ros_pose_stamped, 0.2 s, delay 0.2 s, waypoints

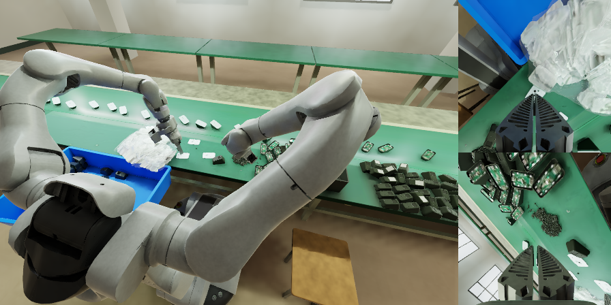R 578 -128 124, 72 13 -68, -62 54 -56, 9. L 509 190 40, 12 -9 -99, 64 77 1, 1. Camera -82 -273 751, 67 21 -71, 30 -95 1
right_pose: {position: {x: 0.5781, y: -0.1279, z: 0.1240}, orientation: {x: -0.458, y: 0.793, z: -0.137, w: 0.377}}
right_gripper: {position: 0.0091}
left_pose: {position: {x: 0.5093, y: 0.1904, z: 0.0404}, orientation: {x: 0.342, y: 0.937, z: -0.022, w: 0.073}}
left_gripper: {position: 0.0014}

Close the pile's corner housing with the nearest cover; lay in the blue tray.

right_pose: {position: {x: 0.6092, y: -0.1679, z: 0.1116}, orientation: {x: -0.333, y: 0.873, z: -0.102, w: 0.342}}
right_gripper: {position: 0.0086}
left_pose: {position: {x: 0.5082, y: 0.1876, z: 0.0397}, orientation: {x: 0.341, y: 0.937, z: -0.026, w: 0.073}}
left_gripper: {position: 0.0000}
